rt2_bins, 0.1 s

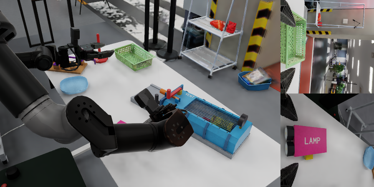R 379 -237 22, -28 65 -70, 92 39 1, 94. L 536 244 143, 100 4 -7, 5 -100 6, 94. Camera 63 -853 722, 40 70 -59, 87 -50 0

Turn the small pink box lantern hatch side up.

0 128 129 127 129 128 128 106 128 129 128 127 128 129 0
